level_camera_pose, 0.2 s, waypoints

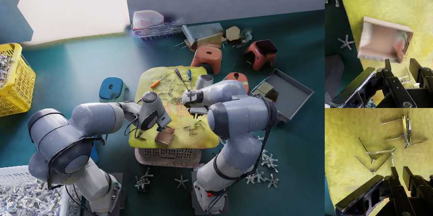R 223 1108 612, -3 99 -16, -100 -2 9, 16. L 7 1031 509, 19 98 7, 15 -10 98, 36. Camera 1188, 0 85 52, 100 0 0
R556777403497599484400498509016 L502758377519598507515490598036

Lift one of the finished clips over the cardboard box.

R556787407506598483401507510015 L502758377518598507515490598036
